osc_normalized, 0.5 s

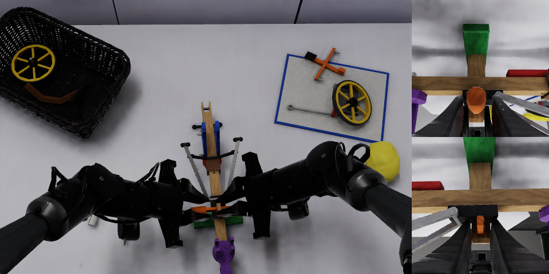R 269 -17 85, -9 70 -71, -99 -11 1, 16. L 265 26 85, 7 -68 -73, 99 11 0, 24. Camera 28 14 931, 40 0 -92, 1 -100 0

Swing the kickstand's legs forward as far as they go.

[0.010, -0.044, 0.044, 0.000, 0.000, 0.000, 0.39, -0.004, 0.041, 0.037, 0.001, 0.000, -0.002, 0.52]
